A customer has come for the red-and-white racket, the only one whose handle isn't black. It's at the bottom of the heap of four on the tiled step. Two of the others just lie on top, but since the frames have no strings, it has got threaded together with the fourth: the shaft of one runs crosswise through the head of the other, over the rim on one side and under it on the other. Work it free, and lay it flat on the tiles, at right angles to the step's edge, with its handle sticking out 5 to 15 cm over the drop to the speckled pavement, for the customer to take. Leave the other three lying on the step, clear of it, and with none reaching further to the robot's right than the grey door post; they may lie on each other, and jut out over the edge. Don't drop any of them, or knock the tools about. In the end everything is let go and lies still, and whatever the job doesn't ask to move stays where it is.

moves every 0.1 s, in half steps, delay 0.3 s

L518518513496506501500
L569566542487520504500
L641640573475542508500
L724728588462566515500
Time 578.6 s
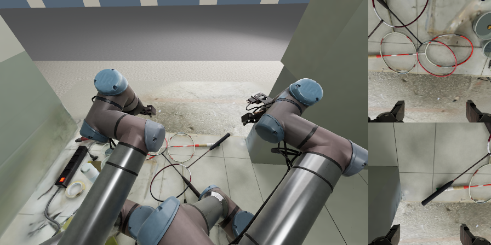C546 R585627374500588547400497504087 L455623381501586551400501500087

L698702571466558513500
L651656546474544510500
L683702522467554516500
L640656510476542511500
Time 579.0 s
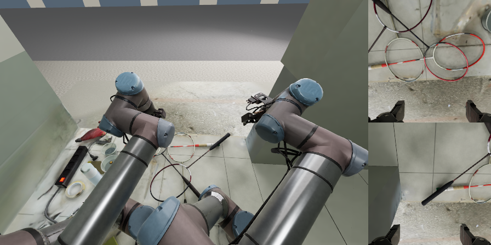C546 R585627374500588547400497504087 L469636388505590542401499515087

L694732485465562517500
L652686479472550514500
L684740445465564519500
L637686449472548514500
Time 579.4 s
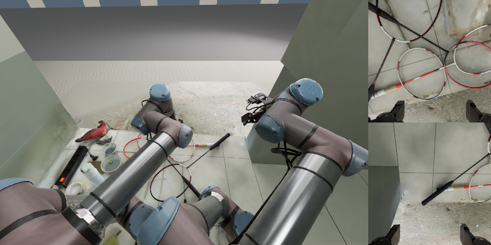C546 R585627374500588547400497504087 L490659392508595529407497535087

L645716420467556518500
L604662434476542513500
L599670417476544515500
L577642424480538513500
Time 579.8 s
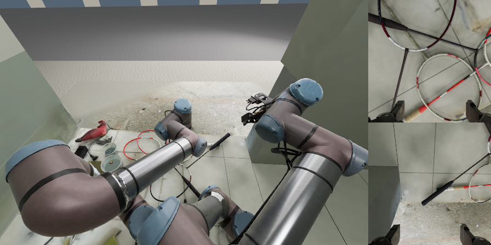C546 R585627374500588547400497504087 L510684388506599515418497557087

L553604441484528510500
L534568460489518507500
L517538478493510503500
L508518489498506502500
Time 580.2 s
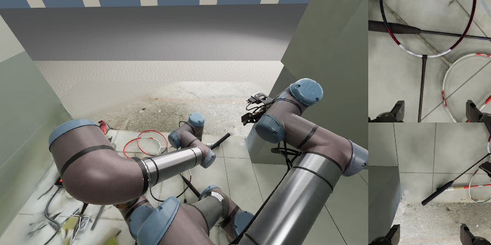C546 R585627374500588547400497504087 L522704379502600504429499571087

L505510495
L502504498
hold
hold
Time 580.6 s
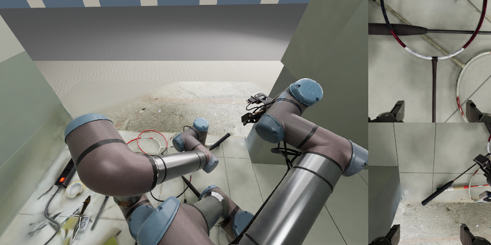C546 R585627374500588547400497504087 L525710376500600500433500575087

hold
hold
L498510500500498500460
L498520500500498500460
L498532500500498500460
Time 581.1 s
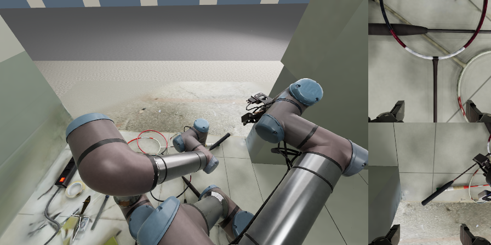C546 R585627374500588547400497504087 L525710376500600500434500575087

L498540500
L498532500500500500460
L498534500500500500464
L498534500500500500479
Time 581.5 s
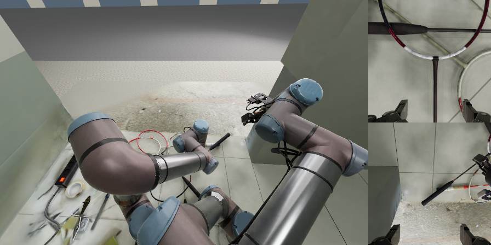C546 R585627374500588547400497504087 L525712376500600500434500575072

L498530500500500500481
L500526500500500500460
L500522500500500500466
L500514500500500500471
